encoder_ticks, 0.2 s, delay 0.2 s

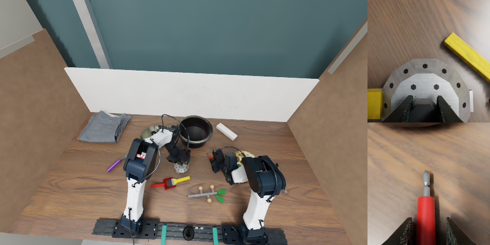R joints 9 112 31 42 -18 -14, 388 -139 13, 69 41 -59, 51 -86 0, 27. L joints -19 121 87 -63 30 104, 325 57 69, -24 -45 -86, -86 50 -2, 20. Camera -84 45 882, 67 1 -74, 5 -100 2
2151,3319,2402,2531,1846,1894,27,1834,3422,3042,1332,2391,3236,20

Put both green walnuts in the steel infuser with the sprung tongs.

2131,3176,2372,2420,1806,1864,28,1833,3440,3041,1330,2380,3238,8
